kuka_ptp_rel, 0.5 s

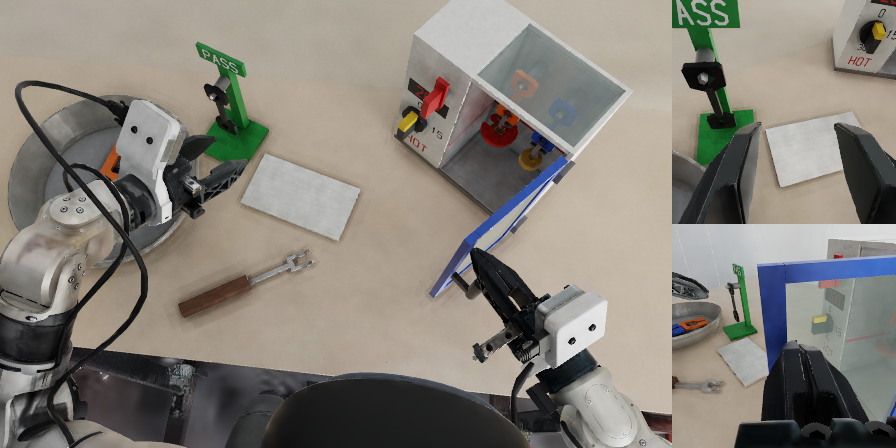R joints 1 -76 27 -44 55 -15 -11, 252 -71 165, 73 68 -7, 68 -74 -2, 0. L joints -17 58 18 -20 -57 61 -21, 328 206 132, 77 -45 -45, -46 -88 10, 43. Camera 72 32 681, 34 7 -94, 19 -98 0

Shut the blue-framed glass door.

R: PTP_REL {A1 -27.70, A2 31.70, A3 10.83, A4 8.06, A5 -1.12, A6 27.91, A7 -31.87}
L: PTP_REL {A1 -5.25, A2 -13.69, A3 -10.93, A4 -3.60, A5 10.71, A6 -13.92, A7 -0.81}
L: GRIP(29.8)
